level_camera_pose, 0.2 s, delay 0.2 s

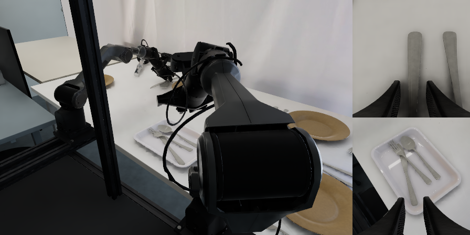R 25 288 561, -15 75 65, 97 -1 23, 20. L -46 493 1331, 42 77 48, 75 -1 -66, 29. Camera 510, 0 49 87, 100 0 0
R506572390485575565597499523020 L488623583542577548575499434029

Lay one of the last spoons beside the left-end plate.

L488618582542578547575499434029
